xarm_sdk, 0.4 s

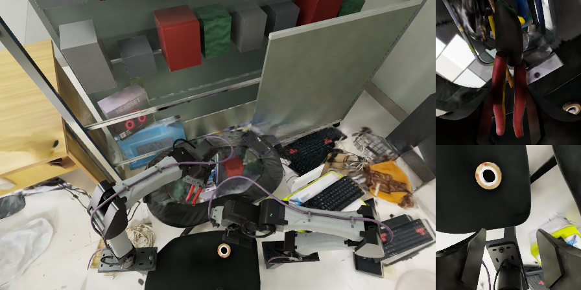R 49 -110 519, 7 37 -92, 97 -23 -1, 64. L 247 37 523, 31 -15 -94, -41 -91 1, 39. Camera -150 -11 1383, 56 -4 -83, -5 -100 1
right.set_servo_cartesian([48.8, -109.7, 519.3, -179.2, -22.4, 76.5])
right.set_gripper_position(630)
left.set_servo_cartesian([246.5, 37.0, 523.2, 179.2, -19.9, -24.1])
left.set_gripper_position(377)

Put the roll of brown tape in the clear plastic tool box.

right.set_servo_cartesian([22.5, -56.1, 493.1, -180.0, -25.2, 84.3])
right.set_gripper_position(697)
left.set_servo_cartesian([306.1, 37.4, 539.2, 180.3, -21.3, -10.5])
left.set_gripper_position(0)
